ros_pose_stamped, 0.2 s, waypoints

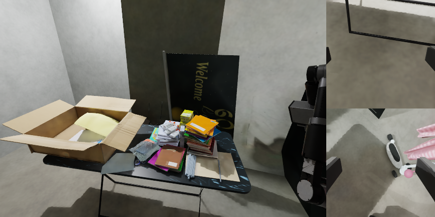R 638 -614 400, 3 -48 -87, -85 -47 23, 61. L 648 408 -289, 75 -1 -66, 0 -100 2, 82. Base. Head 0 24. Camera 132 0 762, 91 0 -42, 0 -100 0
right_pose: {position: {x: 0.6378, y: -0.6143, z: 0.4004}, orientation: {x: 0.847, y: -0.469, z: 0.134, w: 0.212}}
right_gripper: {position: 0.0615}
left_pose: {position: {x: 0.6481, y: 0.4083, z: -0.2885}, orientation: {x: 0.910, y: 0.005, z: 0.414, w: 0.007}}
left_gripper: {position: 0.0820}
base: {forward: 0.0000, left: 0.0000, turn_left: 0.000}
head: {pan: 0.000, tilt: 0.427}

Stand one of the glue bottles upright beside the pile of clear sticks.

right_pose: {position: {x: 0.6378, y: -0.6144, z: 0.4005}, orientation: {x: 0.847, y: -0.469, z: 0.135, w: 0.212}}
right_gripper: {position: 0.0604}
left_pose: {position: {x: 0.6479, y: 0.4082, z: -0.2886}, orientation: {x: 0.910, y: 0.005, z: 0.414, w: 0.006}}
base: {forward: 0.0088, left: 0.0039, turn_left: 0.014}
